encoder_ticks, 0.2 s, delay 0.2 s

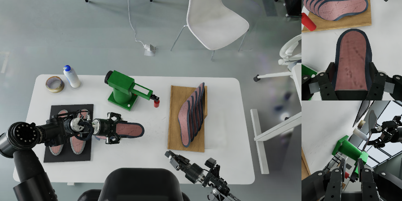R joints -20 -37 55 101 -97 2 27, 258 -132 129, 61 76 -22, -29 48 83, 25. L joints -94 31 43 -87 -72 -16 17, 364 77 142, 16 -68 -71, -97 0 -22, 68. Camera 67 -31 1179, 40 -1 -92, 2 -100 2
1824,1631,2679,3200,947,2070,2358,25,974,2401,2534,1054,1230,1864,2244,68

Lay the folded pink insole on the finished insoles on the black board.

1786,1641,2686,3168,892,1991,2352,26,1009,2474,2523,1013,1142,1942,2174,52
